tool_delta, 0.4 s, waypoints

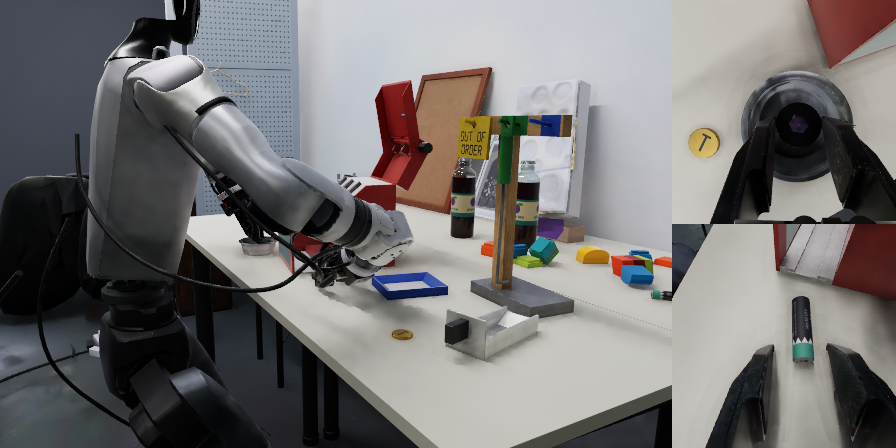R -11 249 815, -48 57 67, 82 1 57, 37. L -156 225 1040, 48 87 -5, -7 -2 -100, 30. Camera 259, 0 19 98, 100 1 0

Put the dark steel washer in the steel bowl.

R499500500501499499499 L500500500500501499515
